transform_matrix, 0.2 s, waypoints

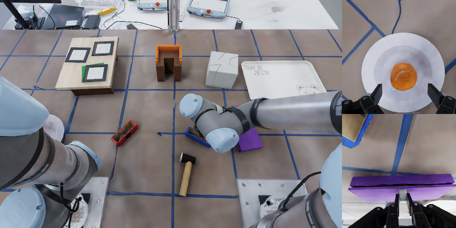R 334 -262 50, 15 -70 -70, 98 21 -1, 15. L 279 573 104, 0 0 -100, 71 -70 0, 82. Camera 4 -2 725, 49 2 -87, 2 -100 -1
right matrix: -0.156 0.977 0.146 0.334 0.686 0.213 -0.695 -0.262 -0.711 -0.008 -0.704 0.050; gripper: 0.015
left matrix: 0.703 0.711 0.001 0.279 0.711 -0.703 -0.003 0.573 -0.001 0.003 -1.000 0.104; gripper: 0.082

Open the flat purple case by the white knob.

right matrix: -0.183 0.977 0.111 0.336 0.816 0.214 -0.537 -0.270 -0.548 -0.008 -0.836 0.067; gripper: 0.000
left matrix: 0.703 0.711 0.002 0.279 0.711 -0.703 -0.003 0.573 -0.001 0.003 -1.000 0.104
